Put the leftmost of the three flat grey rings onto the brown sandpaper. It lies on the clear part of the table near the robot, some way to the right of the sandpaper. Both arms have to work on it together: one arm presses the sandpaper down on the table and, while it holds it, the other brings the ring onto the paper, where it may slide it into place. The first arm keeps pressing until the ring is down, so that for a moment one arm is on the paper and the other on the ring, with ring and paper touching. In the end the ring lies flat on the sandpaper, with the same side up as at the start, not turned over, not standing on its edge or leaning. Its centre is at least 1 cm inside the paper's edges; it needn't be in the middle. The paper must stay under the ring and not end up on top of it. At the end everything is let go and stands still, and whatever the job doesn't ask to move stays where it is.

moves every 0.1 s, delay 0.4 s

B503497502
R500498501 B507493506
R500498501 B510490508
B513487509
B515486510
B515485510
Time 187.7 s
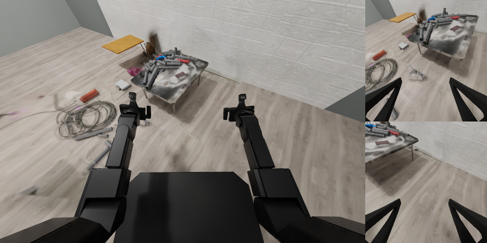C559 R574630352509555583599486499099e582604235 L441627353491552585599513502099e436604235

B515485510
B515485510
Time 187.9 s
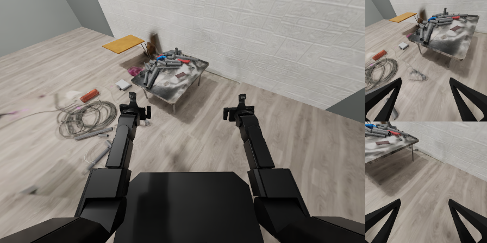C559 R574630352509555583599486499099e581604235 L441627353491552585599513502099e436604235

B515485510
B515485510
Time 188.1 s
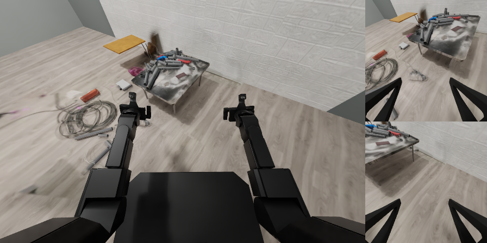C559 R574630352509555583599486499099e581604235 L441627353491552585599513502099e436604235

B515485510
B515485510
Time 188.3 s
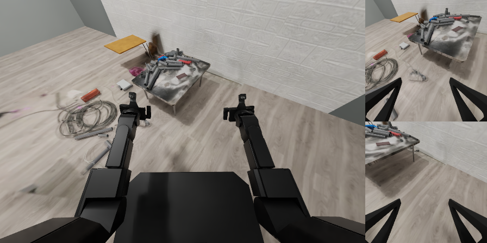C559 R574630352509555583599486499099e581604235 L441627353491552585599513502099e436604235

B515485510
B515486510
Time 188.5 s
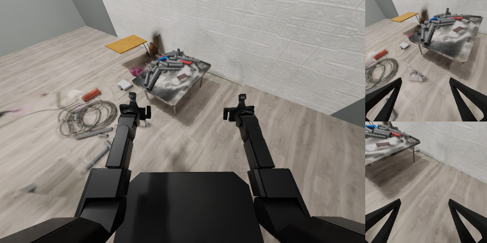C559 R574630352509555583599486499099e581604235 L441627353491552585599513502099e436604235

B515486510
B515486510
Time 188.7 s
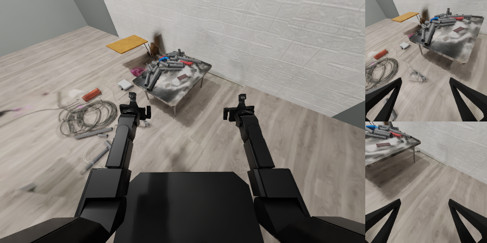C559 R574630352509555583599486499099e581604235 L441627353491552585599513502099e436604235

B515485510
B515485510
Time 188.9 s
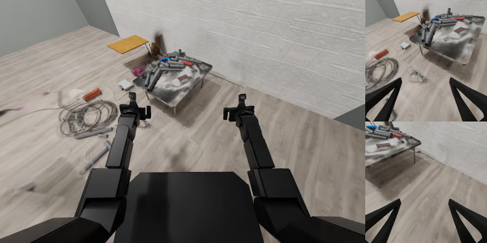C559 R574630352509555583599486499099e581604235 L441627353491552585599513502099e436604235

B515485510
B515485510
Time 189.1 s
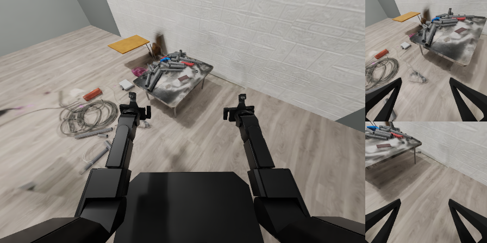C559 R574630352509555583599486499099e581604235 L441627353491552585599513502099e436604235

B515485510
B515485510
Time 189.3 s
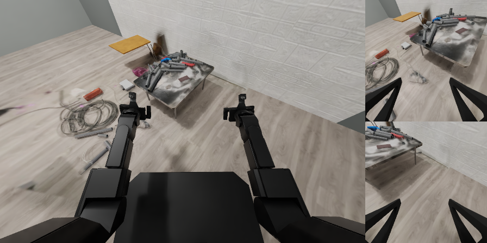C559 R574630352509555583599486499099e581604235 L441627353491552585599513502099e436604235

B515485510
B515485510
